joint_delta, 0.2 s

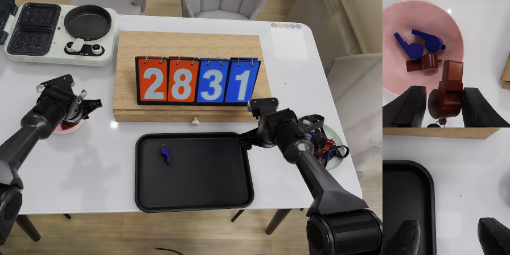R joints 5 89 -62 -14 49 12, 346 -297 120, 30 -14 -95, 1 -99 15, 53. L joints -14 107 -79 12 43 -40, 435 219 117, 41 9 -91, 30 -95 4, 29. Camera -9 -8 869, 47 -11 -88, -6 -99 10

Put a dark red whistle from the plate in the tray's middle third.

R333499477582498416504 L500500500500500500471
